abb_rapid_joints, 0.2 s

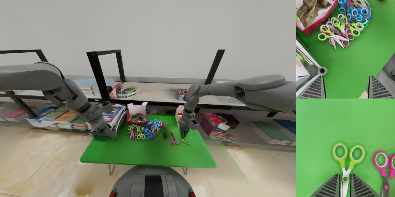R joints 42 -37 -122 -66 -43 68 27, 464 -266 23, -15 -1 -99, -22 98 2, 19. L joints -112 84 164 -135 -85 68 -8, 369 255 200, 18 -21 -96, -76 -64 0, 82. Base. Camera 41 25 658, 84 1 -54, 0 -100 0
T_ROB_R: MoveAbsJ [41.6,-37.5,-121.8,-65.9,-42.6,67.9,27.5], vmax, fine, tool0;
T_ROB_R: g_MoveTo 18.6;
T_ROB_L: MoveAbsJ [-111.7,84.2,164.2,-135.4,-84.5,68.0,-7.6], vmax, fine, tool0;
T_ROB_L: g_MoveTo 82.4;
Set_base [0.0,0.0,0.0];

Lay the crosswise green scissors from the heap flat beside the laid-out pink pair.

T_ROB_R: MoveAbsJ [42.5,-37.8,-121.9,-66.5,-41.1,68.0,28.9], vmax, fine, tool0;
T_ROB_R: g_MoveTo 46.2;
T_ROB_L: g_MoveTo 83.7;
Set_base [-0.1,-0.1,0.0];
